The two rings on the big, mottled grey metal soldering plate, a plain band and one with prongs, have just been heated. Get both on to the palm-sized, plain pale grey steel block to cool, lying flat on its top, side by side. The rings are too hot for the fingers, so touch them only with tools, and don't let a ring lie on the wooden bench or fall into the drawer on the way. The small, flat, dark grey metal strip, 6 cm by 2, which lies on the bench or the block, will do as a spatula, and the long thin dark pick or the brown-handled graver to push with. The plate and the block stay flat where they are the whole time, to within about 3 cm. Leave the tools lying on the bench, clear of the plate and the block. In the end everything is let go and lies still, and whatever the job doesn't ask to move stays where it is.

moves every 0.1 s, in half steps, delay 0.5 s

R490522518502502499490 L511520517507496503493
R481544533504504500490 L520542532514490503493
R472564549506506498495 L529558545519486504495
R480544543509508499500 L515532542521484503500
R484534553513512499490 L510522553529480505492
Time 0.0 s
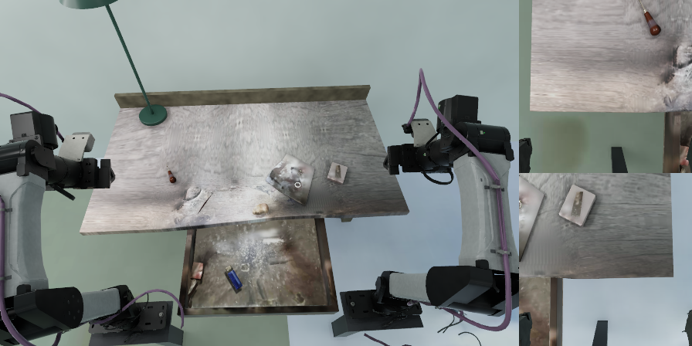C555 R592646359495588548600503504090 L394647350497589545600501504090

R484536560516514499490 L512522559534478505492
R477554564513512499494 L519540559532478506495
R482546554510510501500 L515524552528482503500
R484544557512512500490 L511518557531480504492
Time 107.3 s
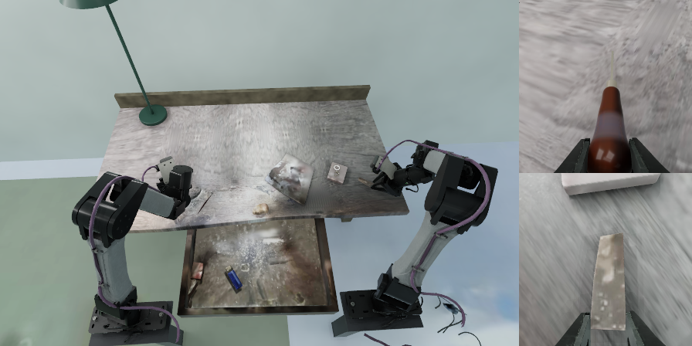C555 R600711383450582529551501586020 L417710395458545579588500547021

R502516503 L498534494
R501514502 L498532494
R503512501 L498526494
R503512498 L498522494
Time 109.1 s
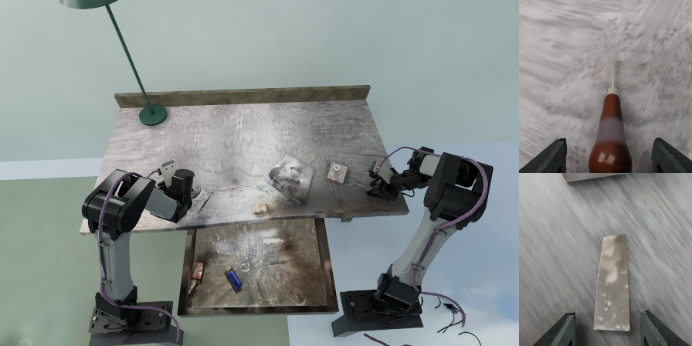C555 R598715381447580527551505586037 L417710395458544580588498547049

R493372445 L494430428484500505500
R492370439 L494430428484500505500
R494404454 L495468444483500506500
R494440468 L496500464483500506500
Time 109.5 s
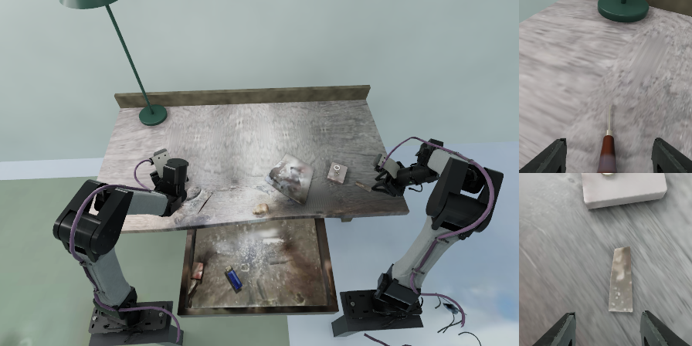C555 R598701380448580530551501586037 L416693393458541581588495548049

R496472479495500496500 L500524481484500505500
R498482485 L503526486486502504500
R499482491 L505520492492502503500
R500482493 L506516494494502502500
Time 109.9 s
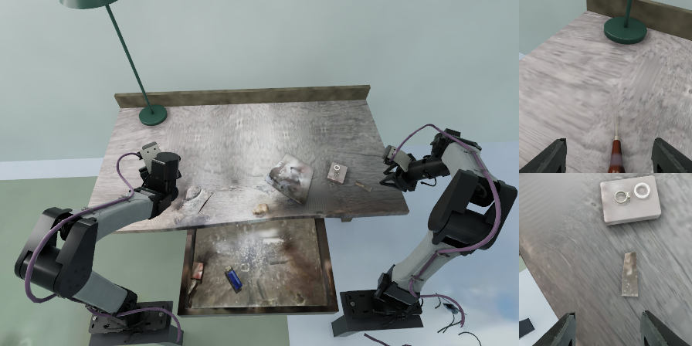C555 R598683373449580530551500586037 L415677384458541581588495548049

R500482493 L506514494
R503482493 L506514494
R503482493 L507514496
R503482493 L506514494
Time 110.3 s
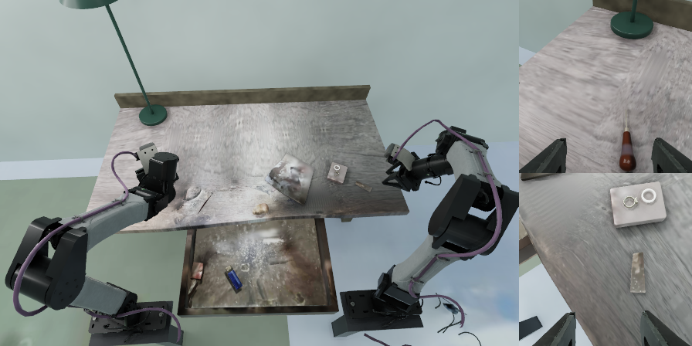C555 R597682372448580529551502586037 L415678383457544579588499548049

R501482494 L506514494
R501482494 L506514494
R501482494 L507514496
R503482493 L506514494
R503482493 L504512495
R501482494 L505512497
R502480496 L505512497
R502480496 L505512497
R503482498 L505512497
R503482498 L505512497
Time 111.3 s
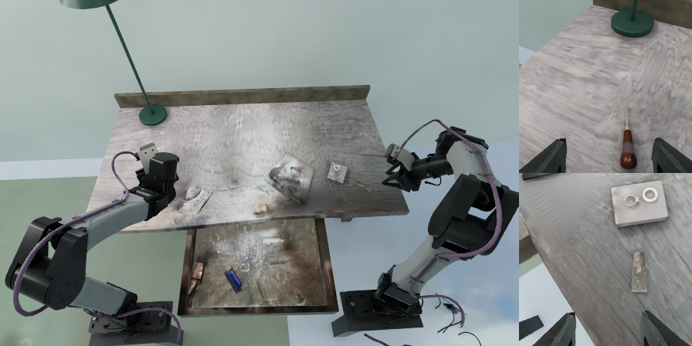C555 R597682371448581528551503586037 L415679383457544579588499548049

R503482498 L503512498
R503482498 L502510496
R503482498 L501510497
R502482499 L501510497
R503488501 L501510497
R500494500 L501510497
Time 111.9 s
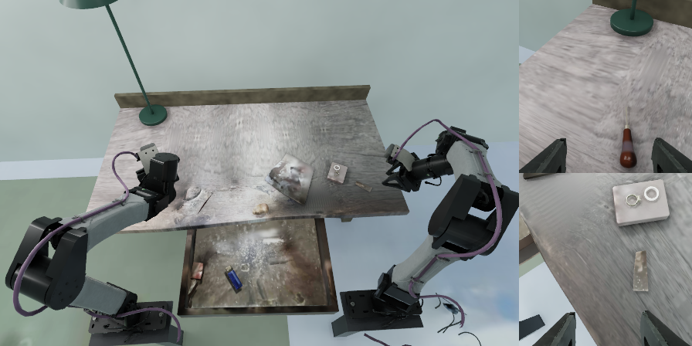C555 R597682371448581528551503586037 L415679382458544579588499547049

L501508497
L501510497
L501510497
L499508498
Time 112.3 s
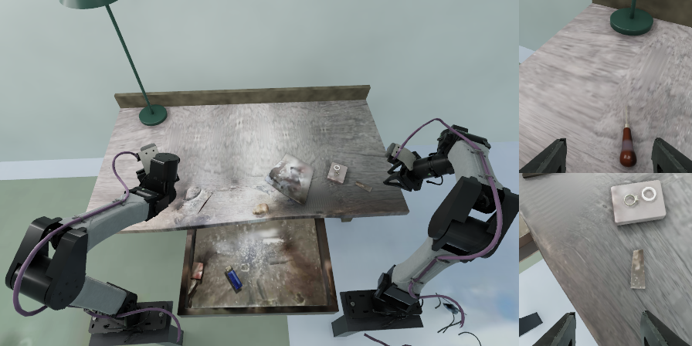C555 R598680371450581529551501586037 L415679382458544579588499547049

L499508498
L499508498
L499508498
L499508498
L499508498
L499508498
L502508499
L502508499
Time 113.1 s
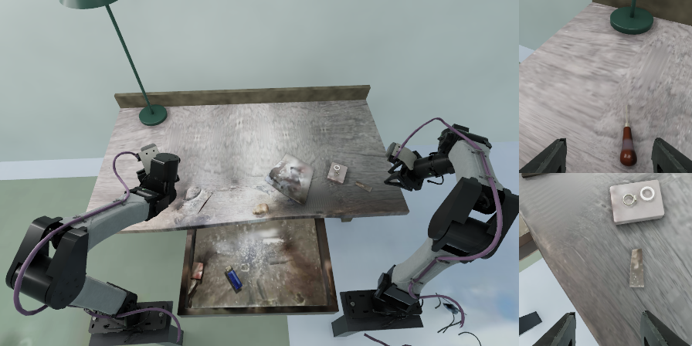C555 R598680371450582529551501586037 L416679382458545579588500547049

done
